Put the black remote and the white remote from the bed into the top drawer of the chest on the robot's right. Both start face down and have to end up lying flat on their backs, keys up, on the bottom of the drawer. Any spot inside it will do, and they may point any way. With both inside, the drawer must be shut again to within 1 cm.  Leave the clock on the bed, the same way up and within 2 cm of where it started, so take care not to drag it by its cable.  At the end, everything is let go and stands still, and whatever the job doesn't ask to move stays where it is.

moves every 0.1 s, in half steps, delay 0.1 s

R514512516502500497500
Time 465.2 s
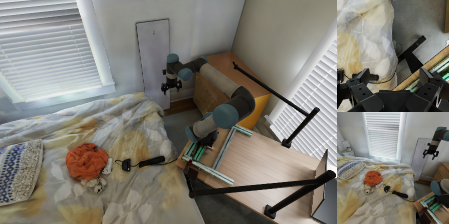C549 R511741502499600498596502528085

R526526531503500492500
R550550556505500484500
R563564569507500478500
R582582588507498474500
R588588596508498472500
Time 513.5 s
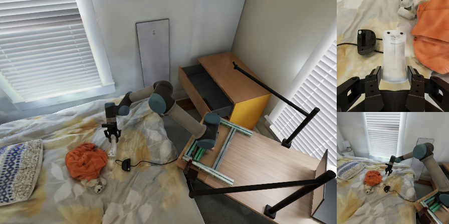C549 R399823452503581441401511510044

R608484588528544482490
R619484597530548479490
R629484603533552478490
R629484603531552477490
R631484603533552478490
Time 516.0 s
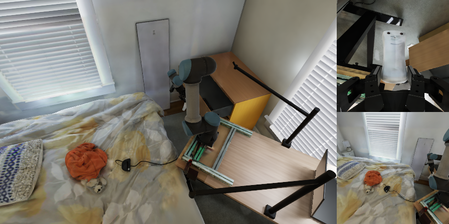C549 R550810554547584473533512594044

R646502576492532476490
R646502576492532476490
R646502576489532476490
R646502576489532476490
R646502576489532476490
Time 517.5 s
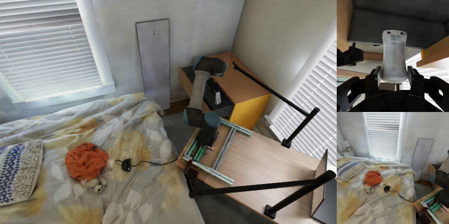C549 R630832594548553430582501557044

R538618503493508496490
R539616501495508497490
R531608510494508498490
R520602517494508498490
R495574535
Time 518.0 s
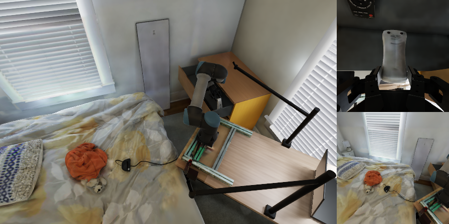C549 R638855596544549425586501551044

R477550544
R464530557503500502490
R460530560507502504490
R459532569517504511490
R458534573523508517490
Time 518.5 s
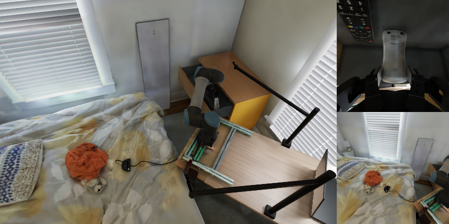C549 R634863608542552426587500549044

R462550578532510520490
R465562577537512521490
R476580563541512521490
R486588548541512521490
R496582521530508517490
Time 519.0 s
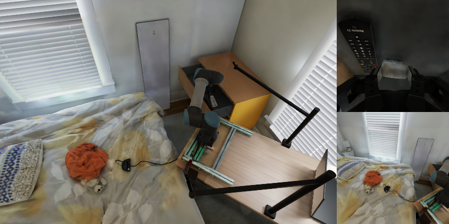C549 R627874625527576441591501542045

R497566508518506509490
R499542494505502503490
R497528493
R496516491
R496514491
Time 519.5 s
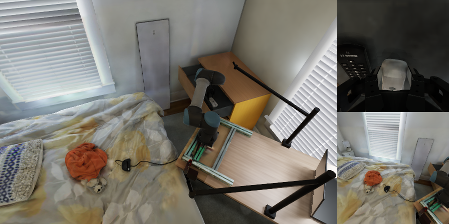C549 R628882629521584449592501540044

R496514491
R495514492
R497510493
R498506496
hold
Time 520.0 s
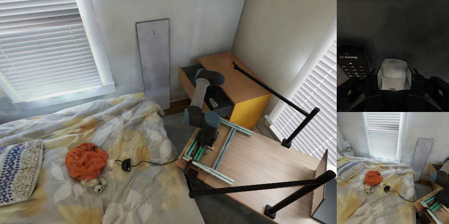C549 R627884628521583449592501539044

hold
hold
hold
R500500500500500500514
R500498500500500500513
R500498500500500500513
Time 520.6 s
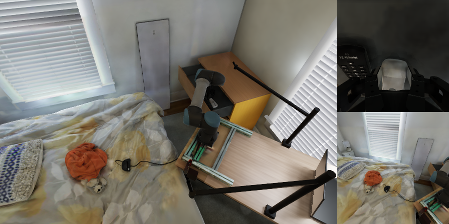C549 R627884627521583449592501539046

R500498500500500500508
R499474502
R499450502
R489412495515500502500
R476392489530500505500
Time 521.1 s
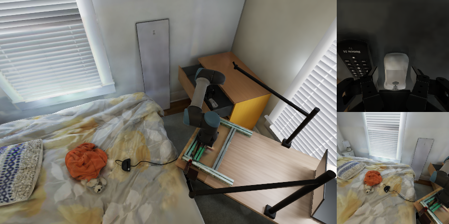C549 R627880627521583449592502539057

R457372482551500506491
R450366482562502506491
R446370477565502506487
R452372479565502506494
R461398483552500504492
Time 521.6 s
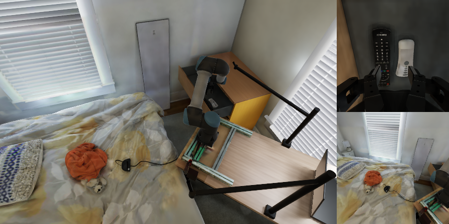C549 R616854622516598485592491537045

R471416486540500504500
R485452498521500501500
R496472500510502499500
R502490504
R503492502
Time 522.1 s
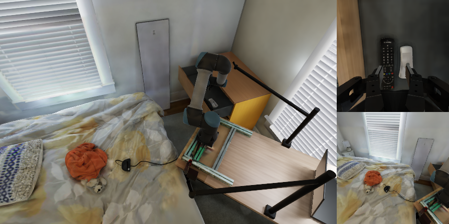C549 R611842619514599507593485534040

R502492504
R502492504
R502494504
R501494503
R501496503
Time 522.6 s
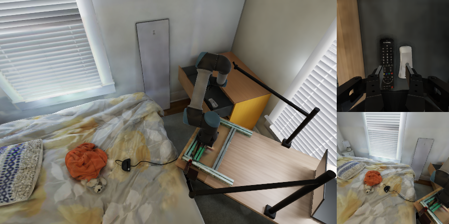C549 R611842619514599507593484534040

hold
hold
hold
R480496490503500492494
R460494481505500484494
R424490466511500471483
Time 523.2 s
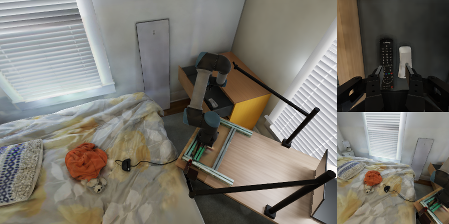C549 R610841619517598508592482533036

R404486458514500464488
R377484443518500452474
R368482440519502448484
R386518449518502452478
R411554460513502461492
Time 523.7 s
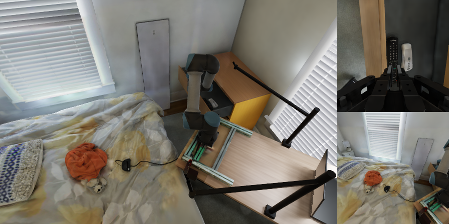C549 R586837609547586520581449528007

R456590477506500475493
R477596488502500485500
R509578501502500494500
R520558506
R531528508
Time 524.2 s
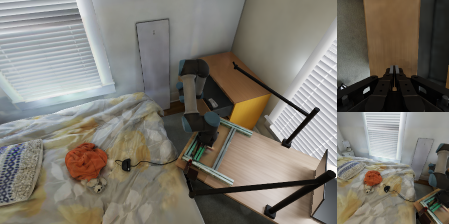C549 R579853606560576524572435524001

R532518509
R527510506
R523510505
R518510502
R519508503
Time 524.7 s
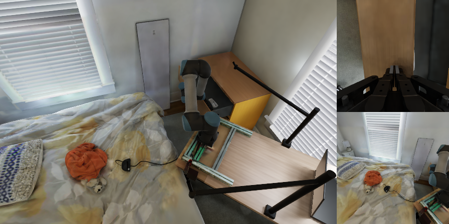C549 R584855608561576525572435524001

R527508506
R533508507
R545510512
R548510514
R560510517
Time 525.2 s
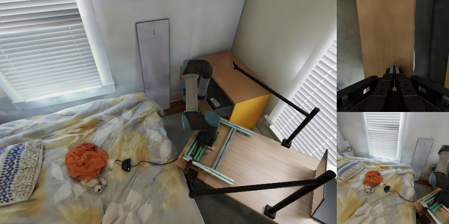C549 R591855610560576525572435524001

R565508520
R578510523
R583510527
R587510527
R587510527
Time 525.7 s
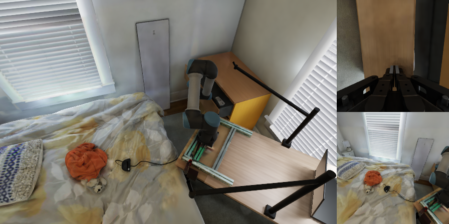C549 R607855616560576525572435524001

R587510527
R587510527
R584510528
R583510527
R576510522
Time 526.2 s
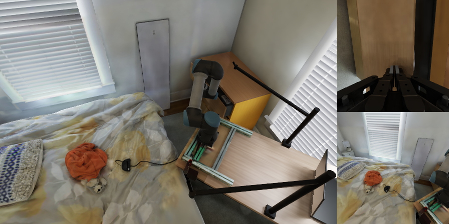C549 R625856623561576525572435524001

R570510521
R560512517
R554512515
R543512511
R535510508
